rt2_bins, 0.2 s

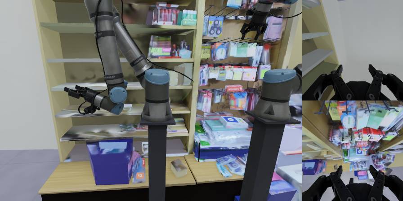R 371 -352 1025, 48 1 -88, 0 -100 0, 88. L 145 777 740, 20 92 33, -98 20 4, 87. Camera -716 333 887, 97 -2 -25, -2 -100 0

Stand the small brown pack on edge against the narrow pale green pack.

0 128 128 128 128 128 128 0 126 129 128 127 127 128 0
